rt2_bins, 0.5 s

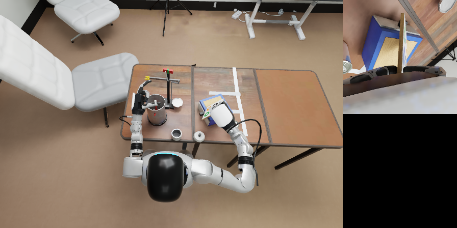R 341 -250 192, 64 0 -77, 55 69 46, 7, tips -18 126 164, -20 143 169, -20 111 95, -39 113 88, -57 125 83. L 389 86 278, 22 -87 43, 82 41 41, 104, tips 4 71 174, 4 198 174, 13 112 98, 34 115 95, 53 125 92. Camera -173 -20 1067, 49 1 -87, 4 -100 0

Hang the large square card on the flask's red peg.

0 127 131 129 105 126 170 255 128 128 128 128 128 128 128 128 128 128 128 128 128 128 128 128 128 128 128 128 128 0 128 128 128 128 128 128 128 128 128 128 128 128 128 128 128
